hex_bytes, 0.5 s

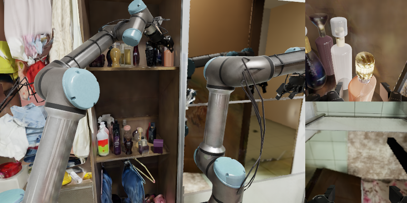R 742 217 1014, -11 88 47, -97 1 -24, 88. L 79 -48 1070, 49 57 65, 80 0 -60, 64. Camera 634, 0 22 97, 100 0 0

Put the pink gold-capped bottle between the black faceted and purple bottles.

8008008008008008000008057FC873800800800430
